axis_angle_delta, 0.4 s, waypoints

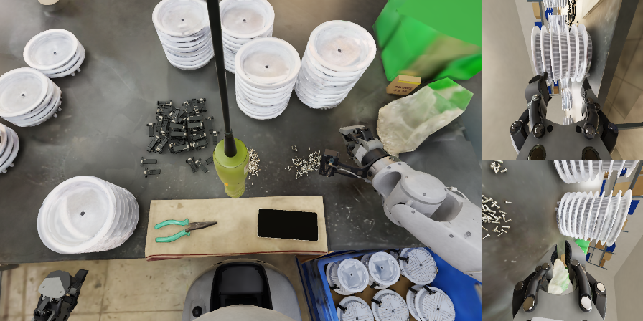R 520 -302 115, 86 20 -47, 48 4 88, 14. L 180 400 84, 96 -28 -9, -8 2 -100, 60. Camera 246 -2 693, 32 -1 -95, -3 -100 0

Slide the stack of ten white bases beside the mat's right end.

right position: 6.5 -2.6 -3.1; rotation: 0.07 -0.98 0.20 19.5; gripper: 1.3
left position: 0.0 0.0 0.0; rotation: 0.08 -0.87 0.49 0.1; gripper: 6.0
